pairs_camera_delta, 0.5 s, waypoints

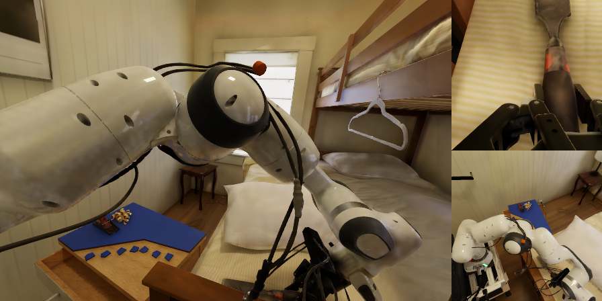R 181 408 507, -64 70 30, 17 -26 95, 34. Camera 538, 7 -97 -24

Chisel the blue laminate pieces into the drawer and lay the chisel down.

position x=-2 y=-41 z=-8 rotation rx=-0.5 ry=-0.1 rz=+0.1 grip=-34
